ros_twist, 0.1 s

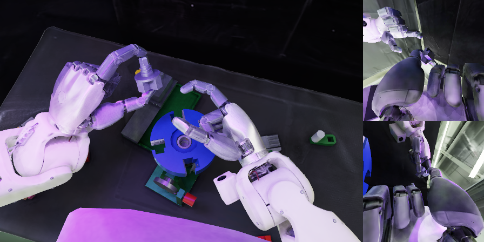R 410 57 311, -1 98 17, -94 -7 35, 64, tips -53 -56 202, -50 -130 203, -21 -75 99, -2 -79 92, 15 -87 82. L 441 131 355, 66 -74 -14, 52 32 79, 52, tips -52 67 200, -52 132 201, -20 75 102, 0 77 96, 19 83 84. Camera 187 3 796, 38 9 -92, 24 -97 0

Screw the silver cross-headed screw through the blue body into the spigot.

right_twist: {linear: {x: -0.003, y: -0.001, z: 0.011}, angular: {x: 0.21, y: 0.11, z: -0.12}}
right_gripper: {position: 0.065}
right_thumb: {thumb_x: 0.000, thumb_y: 0.000, thumb_z: 0.000}
right_index: {index_x: 0.000, index_y: 0.000, index_z: 0.000}
right_middle: {middle_x: 0.000, middle_y: 0.000, middle_z: 0.000}
right_ring: {ring_x: 0.000, ring_y: 0.000, ring_z: 0.000}
right_little: {little_x: 0.000, little_y: 0.000, little_z: 0.000}
left_twist: {linear: {x: -0.001, y: -0.045, z: 0.047}, angular: {x: -0.24, y: -0.09, z: -0.03}}
left_gripper: {position: 0.008}
left_thumb: {thumb_x: 0.000, thumb_y: 0.000, thumb_z: 0.000}
left_index: {index_x: 0.000, index_y: 0.000, index_z: 0.000}
left_middle: {middle_x: 0.000, middle_y: 0.000, middle_z: 0.000}
left_ring: {ring_x: 0.000, ring_y: 0.000, ring_z: 0.000}
left_little: {little_x: 0.000, little_y: 0.000, little_z: 0.000}
